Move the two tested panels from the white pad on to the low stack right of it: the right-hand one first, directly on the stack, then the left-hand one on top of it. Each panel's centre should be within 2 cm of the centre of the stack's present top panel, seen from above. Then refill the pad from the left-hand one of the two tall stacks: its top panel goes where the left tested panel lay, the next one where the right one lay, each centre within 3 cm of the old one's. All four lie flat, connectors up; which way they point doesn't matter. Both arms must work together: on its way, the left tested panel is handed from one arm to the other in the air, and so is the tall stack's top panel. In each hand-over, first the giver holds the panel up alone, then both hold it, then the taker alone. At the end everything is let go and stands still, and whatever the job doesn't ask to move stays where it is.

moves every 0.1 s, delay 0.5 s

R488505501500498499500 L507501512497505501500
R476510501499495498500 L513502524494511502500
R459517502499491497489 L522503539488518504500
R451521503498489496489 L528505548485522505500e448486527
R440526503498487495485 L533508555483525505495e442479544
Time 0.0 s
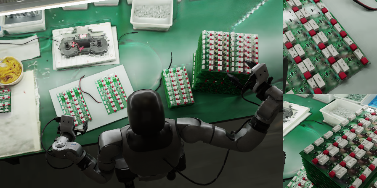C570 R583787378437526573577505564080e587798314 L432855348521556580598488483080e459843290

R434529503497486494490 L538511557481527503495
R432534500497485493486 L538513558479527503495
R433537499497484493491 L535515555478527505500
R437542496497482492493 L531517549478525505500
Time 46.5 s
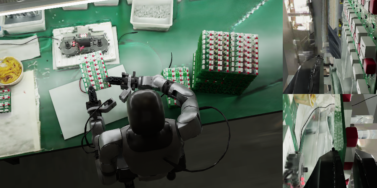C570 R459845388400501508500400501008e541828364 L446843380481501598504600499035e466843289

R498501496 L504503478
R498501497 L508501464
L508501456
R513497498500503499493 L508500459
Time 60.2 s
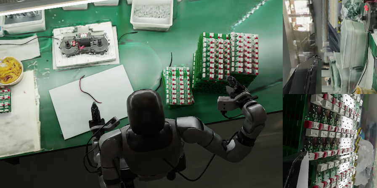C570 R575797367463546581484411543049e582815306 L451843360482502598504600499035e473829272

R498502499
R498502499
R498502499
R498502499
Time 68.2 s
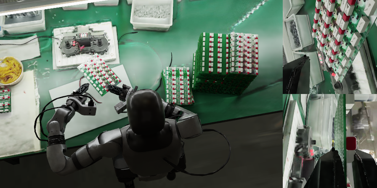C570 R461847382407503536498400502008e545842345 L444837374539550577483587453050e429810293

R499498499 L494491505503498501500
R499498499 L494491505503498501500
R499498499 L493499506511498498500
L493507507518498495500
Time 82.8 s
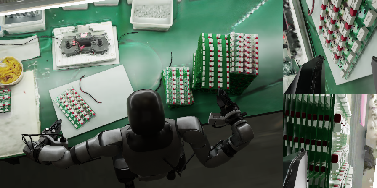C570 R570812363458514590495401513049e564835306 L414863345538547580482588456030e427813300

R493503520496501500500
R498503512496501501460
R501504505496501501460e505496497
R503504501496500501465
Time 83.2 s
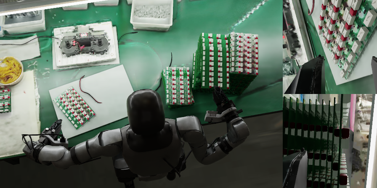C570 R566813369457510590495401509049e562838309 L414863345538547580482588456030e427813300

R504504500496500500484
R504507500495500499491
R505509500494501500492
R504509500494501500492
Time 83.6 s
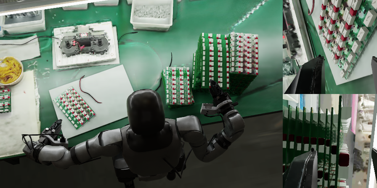C570 R564812374458511590496401510016e562839311 L414863345538547580482588456030e427813300

R504509500494501500492
R504509500494500500492
R504508500494500500492
R504508500494500500492
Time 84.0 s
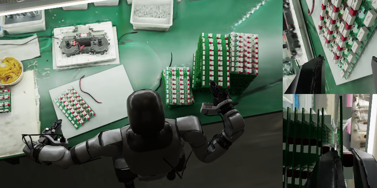C570 R564811374457508590497400507008e563838310 L414863345538547580482588456030e427813300

R505509500494501500492
R505509500494501500492
R505509500494501500492
R504509500494501500492
R504509500494501500492
R504508499495501500492
R504508499495501500492
R504508499495501500492
R504508500495500500492
R504508500495500500492
R504508500495501499492
R503508499495501499492
R503508499495501499492
R502507501499501501492
R502506503503500503492
R502506509503500504492
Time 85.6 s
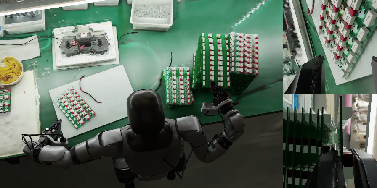C570 R564811374457507590497400507008e562839310 L414863345538547580482588456030e427813300

R502505513502500503493
R502505517
R502505519
R502504518
R502504517497501500493
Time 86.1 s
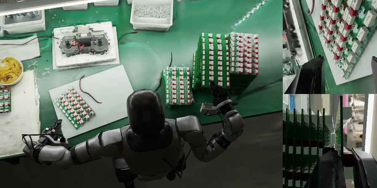C570 R564812376456502590500400502008e561840313 L414863345538547580482588456030e427813300

R502504510497501500493
R502504505497501500493
R503504502497500500493
R503504502497500500493
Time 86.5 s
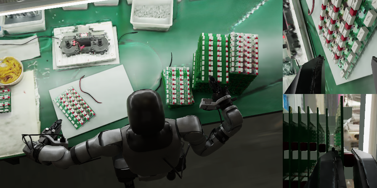C570 R563812381456500590500400501008e560841318 L414863345538547580482588456030e427813300

R503504502497500500493
R502504501497500501493
R502504501497500500493
R502504501
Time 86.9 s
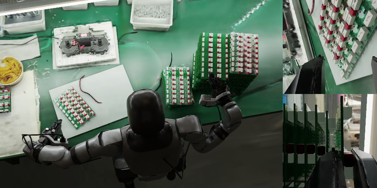C570 R563812384457501590500400501008e561841320 L414863345538547580482588456030e427813300

R502504501497500500493
R502504501
R502504501
R502503501
R502502501
R501502500
R501502500
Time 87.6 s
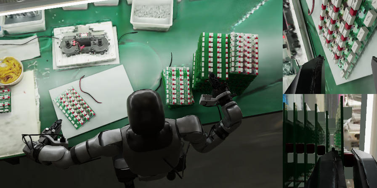C570 R564812384457501590500400501008e561841320 L414863345538547580482588456030e427813300

R501502500
R501502500
R501502500
R501502500
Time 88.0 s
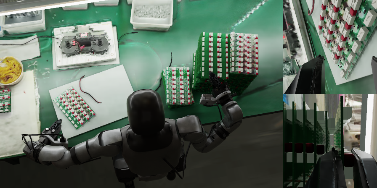C570 R564812384456501590501400502008e563841320 L414863345538547580482588456030e427813300

R501502500
R501502500
R501502500
R498493499498500500493
R495485498497499499493
R481478496496493497493
R469474495497488497493
R448475493498479496493
R438477493498474496493e523483513
R429480493498469496493e523481523
R426482493498468497493
R425484492497468498493
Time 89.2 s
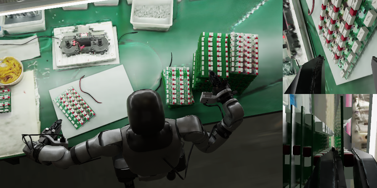C570 R560808384452511587496401510008e567838321 L414863345538547580482588456030e427813300

R426487491496469498493
R432497491496473498493
R437507491496477499493
R446524491497484499493
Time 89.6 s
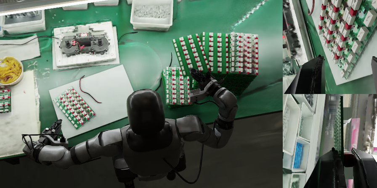C570 R537802383427521566484402513008e574831328 L414863345538547580482588456030e427813300

R451534490499488500493
R456544487501493501493
R458547486503495502493
R459551485504496501493
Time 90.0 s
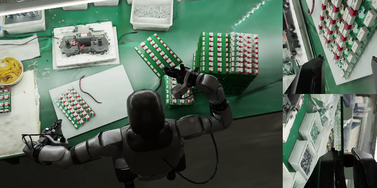C570 R512801381411528535474404511008e575827342 L414863345538547580482588456030e427813300

R459550486505496501493
R459552485505495501493
R459551485505495502493
R462550485504495502493
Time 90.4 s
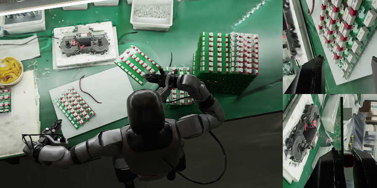C570 R497819378408531525472405515008e568832344 L414863345538547579482588456030e427813300

R464548486504495502493
R472539488503496503493
R478532490503496503493
R485518494503497504493e493501504
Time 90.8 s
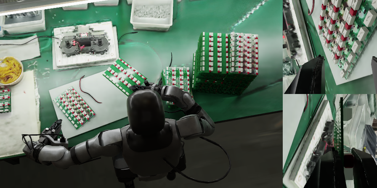C570 R483840374408533523469406513008e560840337 L414863345538547579482588456030e427813300

R490509496503497504493
R493499498502498504493
R495496498501498503493
R495494499501498502493
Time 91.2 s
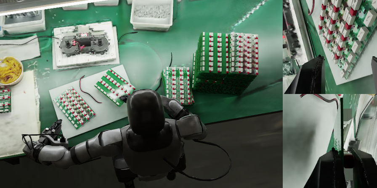C570 R474858371409535521467406511008e554843335 L414863345538547579482588456030e427813300

R496494499502498502493
R496494499501499502493
R496494499
R496493499501498502493
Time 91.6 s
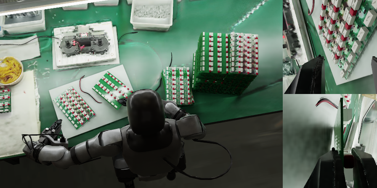C570 R473862370408532521469405510008e553843335 L414863345538547579482588456030e427813300

R496493498501498502493
R496494498501498502493
R496494498501498502493
R496494498501498502493
R496494498501498502493
R496493498501498502493
R495497498501498502493
R494500498
R493503499
R494505498
R497508497500499495514
R501511497499499489508
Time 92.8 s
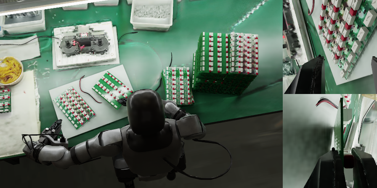C570 R473862370407532520469405509008e553843336 L414863345538547579482588456030e427813300

R502509498499499488519
R499501499499499492513
R510495498500499497508
R522490496
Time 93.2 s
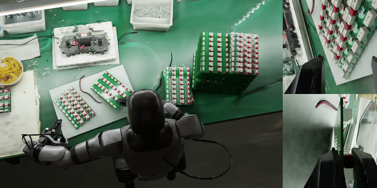C570 R472867369409537519464407510014e552843336 L414863345538547579482588456030e427813300

R531488494501499503500
R532487495501499504500
R523472497501499504500
R516458498501500505500
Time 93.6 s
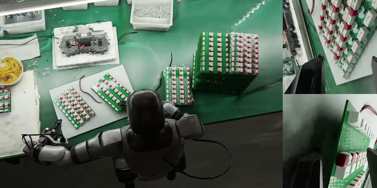C570 R474870369415549518452413512029e554843335 L414863345538547579482588456030e427813300

R509450499502500506514
R510452500502499506514
R504465501502499506508
R500478501501500505500
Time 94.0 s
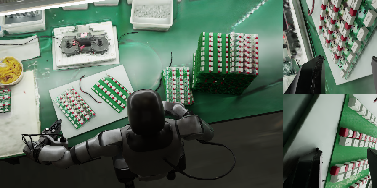C570 R488868366416552517450414513029e563840332 L414863345538547579482588456030e427813300

R497487501501500504500
R497489501501500504500
R496490501501500504500
R497490501501500504500
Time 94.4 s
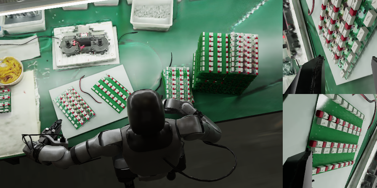C570 R492857365415550517451414512043e568837331 L414863345538547579482588456030e427813300

R497491501501500504500
R496490501502500505500
R496491502502500504500
R496491502502500504500
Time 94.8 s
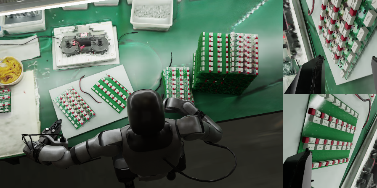C570 R492857365415550517451414513043e568837331 L414863345538547579482588456030e427813300

R497491502502500504500
R497491502502500504500
R497491502502499504500
R497491502502499504500
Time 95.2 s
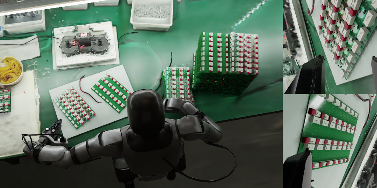C570 R492857365415550517452413513043e568837331 L414863345538547579482588456030e427813300

R497491502502500504500
R496491502502500504500
R496490502502500504500
R496491502502500504500
R496490502502500504500
R496491501502499504500
R497491501502499504500
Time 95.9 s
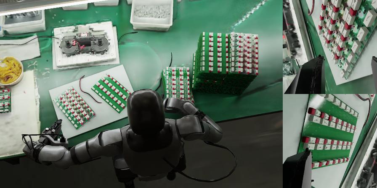C570 R492857365415550517452413513043e568837331 L414863345538547579482588456030e427813300

R497491501502499504500
R497491502502500504500
R497491502502500504500
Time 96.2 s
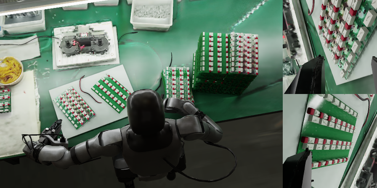C570 R492856365415550517452413513043e568837331 L414863345538547579482588456030e427813300

done
